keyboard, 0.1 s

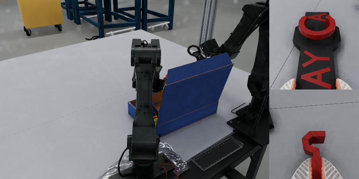R 311 587 1137, -33 71 62, 87 -2 49, 9. L 131 609 1071, 56 42 72, 79 1 -61, 39. Camera 625, 0 51 86, 100 0 0

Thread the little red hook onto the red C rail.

R> f4 x8 L> x10
